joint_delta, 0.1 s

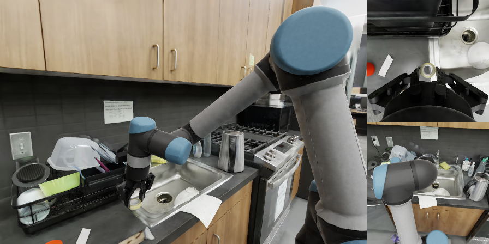R joints -150 -70 110 -142 -96 24, 456 392 199, 23 2 -97, 9 -100 0, 42. Camera -104 608 579, 79 -60 -17, -60 -80 2

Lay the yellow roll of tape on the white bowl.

R485465499535504486460
